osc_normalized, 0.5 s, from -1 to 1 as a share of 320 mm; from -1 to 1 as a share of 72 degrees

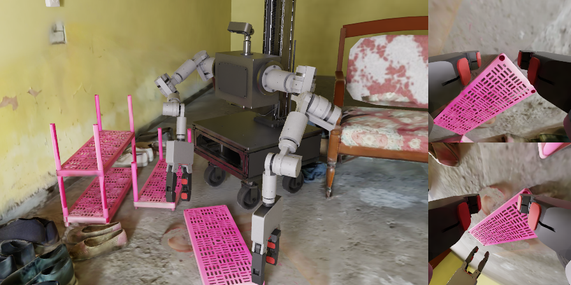R 465 74 140, 26 33 -91, -85 -36 -37, 106. L 424 677 96, -1 0 -100, 92 38 -1, 106. Camera 1239 1547 1042, -52 -78 -34, -83 56 0

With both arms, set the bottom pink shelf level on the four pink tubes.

[-0.110, -0.083, -0.116, -0.109, 0.059, -0.008, -0.99, 0.000, 0.000, 0.000, 0.000, 0.000, 0.000, -1.00]
